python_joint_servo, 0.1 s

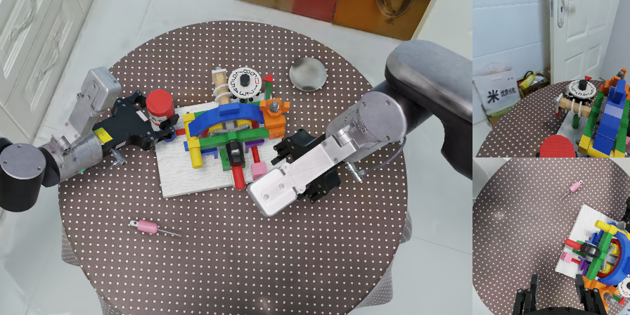R joints 120 39 -126 -99 41 1 56, 391 -67 222, -5 38 -92, 76 61 21, 50. L joints -42 57 65 -95 -58 12 -10, 514 138 121, 62 -63 -47, -71 -70 0, 40. Camera 123 -6 1075, 32 2 -95, 6 -100 0
right.servo_j([2.098, 0.680, -2.202, -1.729, 0.713, 0.012, 0.978])
right.gripper.move(0.050)
left.servo_j([-0.729, 0.999, 1.141, -1.655, -1.018, 0.214, -0.181])
left.gripper.move(0.040)

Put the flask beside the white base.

right.gripper.move(0.051)
left.servo_j([-0.725, 0.992, 1.144, -1.644, -1.014, 0.209, -0.181])
left.gripper.move(0.000)
